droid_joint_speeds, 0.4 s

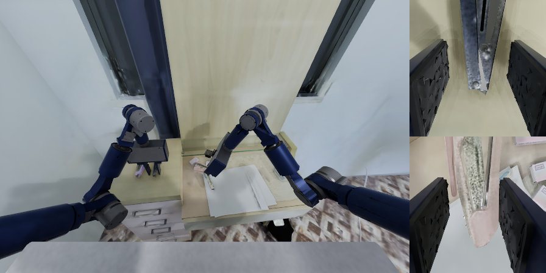R joints -43 94 56 -89 37 108 -16, 482 -22 147, 14 34 -93, 92 -40 -1, 30. L joints -126 -103 123 -99 -12 135 -48, 485 224 123, 0 1 -100, 8 -100 -1, 37. Torso joints 406. Base. Camera 117 0 657, 75 0 -66, 0 -100 0

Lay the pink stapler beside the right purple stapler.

[0.00, 0.00, 0.00, 0.00, 0.00, 0.00, 0.00, 0.78, -0.32, -0.43, -0.24, 0.41, 0.16, 0.10, -0.70, 0.36, 0.000, 0.000, 0.000, 0.002]
